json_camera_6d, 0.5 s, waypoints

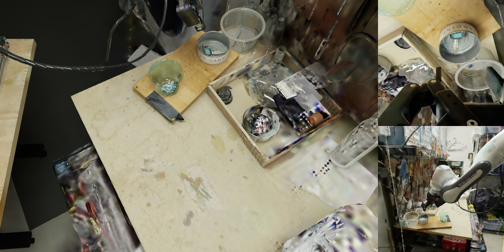R 23 -247 706, 42 39 82, -4 -89 45, 60. Camera 673, 1 -45 -89
{"arm": {"position": [0.023, -0.247, 0.706], "rotation": [-0.907, 0.225, 0.355, -0.044, -0.891, 0.452], "gripper": 0.060}}

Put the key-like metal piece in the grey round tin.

{"arm": {"position": [0.022, -0.249, 0.704], "rotation": [-0.904, 0.228, 0.362, -0.047, -0.894, 0.446], "gripper": 0.060}}
